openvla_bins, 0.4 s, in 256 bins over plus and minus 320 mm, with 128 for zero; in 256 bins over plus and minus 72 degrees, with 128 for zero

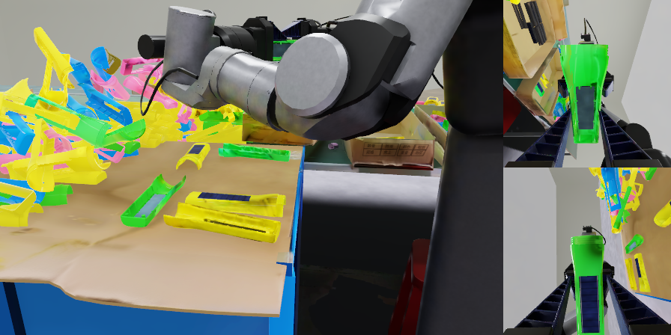R 50 -244 813, -78 21 -60, 1 95 31, 55. L 63 -235 786, 52 -27 81, -1 -95 -31, 42. Camera 261, 0 -95 -32

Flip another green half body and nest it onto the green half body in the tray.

128 128 128 128 128 129 61 128 128 128 128 128 128 62
